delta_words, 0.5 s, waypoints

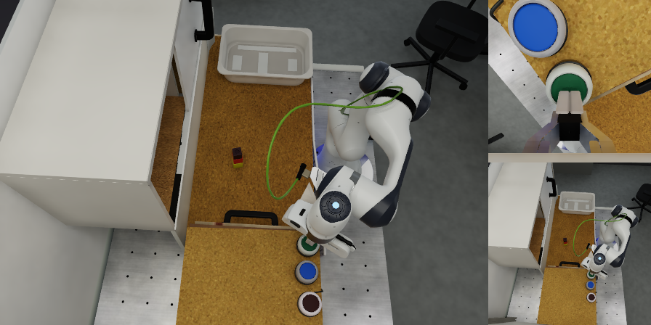R 209 1092 276, 0 100 1, -84 0 55, 0. Camera 1357, 1 90 44, 100 -1 0

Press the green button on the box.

R right 1 down 20 near 1 tipaway 0
